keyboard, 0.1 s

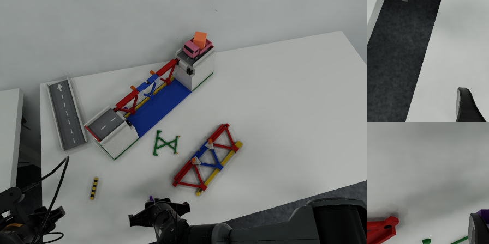R -79 681 81, -35 84 41, -93 -27 -24, 13. L -331 613 42, -20 91 35, 86 0 51, 33. Camera 740, 0 90 43, 100 0 0

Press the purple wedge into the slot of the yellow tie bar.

R> d2 r1 s7 k4 e2 j1 x13
